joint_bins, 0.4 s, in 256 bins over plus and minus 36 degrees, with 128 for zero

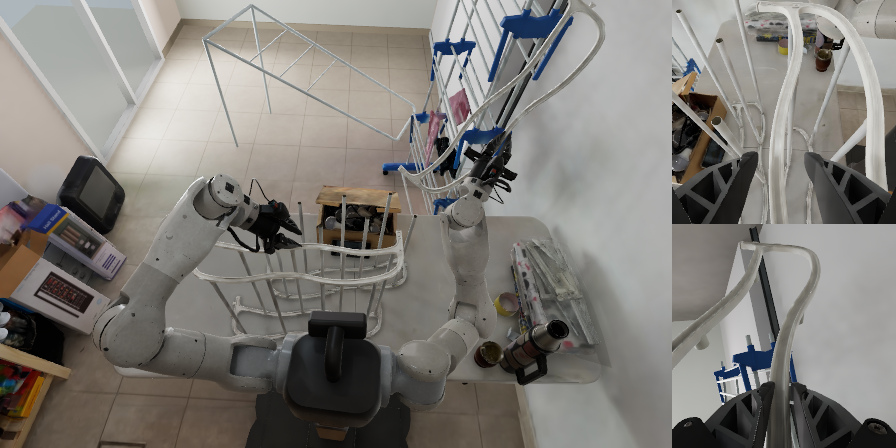R joints 146 49 -102 -102 51 29 -48, 574 -422 704, 81 -46 36, -40 -89 -22, 15. L joints 83 48 -108 -104 -94 24 -75, 307 121 561, 7 -66 -75, -100 -9 -2, 35. Camera -193 -2 1379, 56 2 -83, 6 -100 1

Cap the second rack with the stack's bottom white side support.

174 144 83 92 161 174 90 0 128 128 128 128 128 128 128 110
